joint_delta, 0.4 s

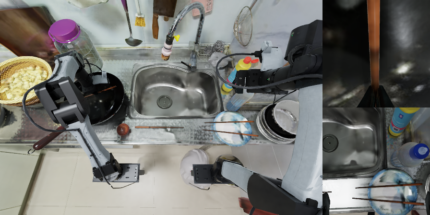R joints -13 77 99 -84 -6 -10, 275 -277 309, 48 0 -88, -2 -100 -1, 98. L joints 22 131 111 -71 0 89, 405 395 46, -2 0 -100, -92 -38 2, 6. Camera 4 8 709, 42 2 -91, 1 -100 -2

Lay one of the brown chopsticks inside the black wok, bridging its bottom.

R500500500500500500501 L500500497500501498523
